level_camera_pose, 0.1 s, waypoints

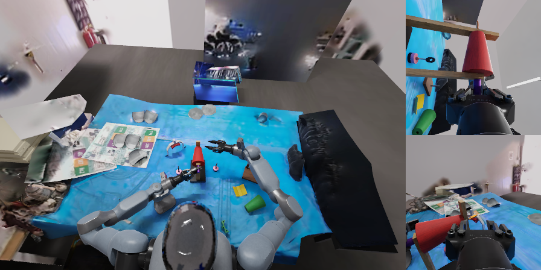R 63 996 707, -87 27 40, 45 14 88, 49. L 13 1015 536, 89 -22 41, -24 -97 0, 19. Camera 1242, 2 79 62, 100 -3 0
R516749427413527540545514588049 L503754384589478541476403500019

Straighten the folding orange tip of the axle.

R516746419418530549555521581090 L503754384588478541476403500006
